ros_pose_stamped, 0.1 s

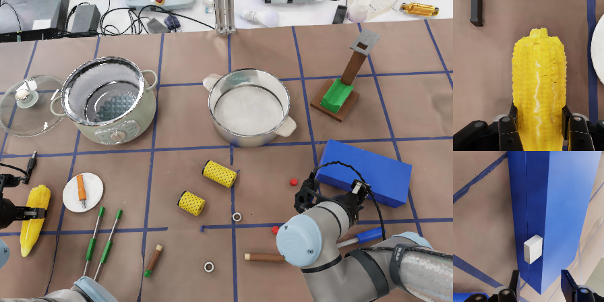R 354 -319 88, 39 -67 -63, 65 -28 70, 45. L 360 546 23, 21 -1 -98, -2 -100 0, 40. Camera 174 -15 800, 41 3 -91, -2 -100 -5
right_pose: {position: {x: 0.3544, y: -0.3186, z: 0.0878}, orientation: {x: 0.801, y: 0.416, z: 0.017, w: 0.430}}
right_gripper: {position: 0.0448}
left_pose: {position: {x: 0.3601, y: 0.5456, z: 0.0226}, orientation: {x: 0.995, y: -0.011, z: 0.104, w: 0.003}}
left_gripper: {position: 0.0404}

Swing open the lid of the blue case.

right_pose: {position: {x: 0.3538, y: -0.3224, z: 0.0882}, orientation: {x: 0.800, y: 0.415, z: 0.016, w: 0.432}}
right_gripper: {position: 0.0444}
left_pose: {position: {x: 0.3600, y: 0.5458, z: 0.0227}, orientation: {x: 0.995, y: -0.011, z: 0.104, w: 0.003}}
left_gripper: {position: 0.0000}
